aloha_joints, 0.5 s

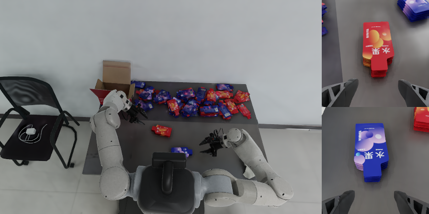R joints -94 -16 76 -105 24 2 67, 301 -231 88, -1 68 -73, 100 1 0, 48. L joints 170 70 -106 -47 -96 -38 -72, 484 150 105, -21 -65 -73, -95 31 0, 48. Camera -161 28 1243, 56 1 -83, 3 -100 1
[2.966, 1.221, -1.843, -0.823, -1.682, -0.655, -1.254, 0.58, -1.645, -0.277, 1.334, -1.826, 0.426, 0.040, 1.173, 0.58]

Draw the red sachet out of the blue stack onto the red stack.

done
